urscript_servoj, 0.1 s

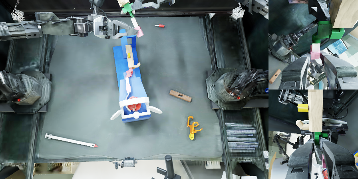R joints -40 -11 9 67 50 -16, 152 -29 399, -14 94 -30, 58 -17 -80, 8. L joints 28 1 27 50 -51 -97, 109 -30 338, -16 -98 15, -55 21 81, 17. Camera -198 -18 812, 25 -1 -97, -2 -100 1
servoj([-0.7031, -0.1900, 0.1586, 1.1610, 0.8805, -0.2831]) # right
rq_move(222) # right
servoj([0.4828, 0.0158, 0.4778, 0.8661, -0.8913, -1.6962]) # left
rq_move(183) # left

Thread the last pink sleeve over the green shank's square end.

servoj([-0.7018, -0.1862, 0.1551, 1.1590, 0.8862, -0.2850]) # right
rq_move(255) # right
servoj([0.5210, 0.0290, 0.4398, 0.9347, -0.9126, -1.7397]) # left
rq_move(255) # left
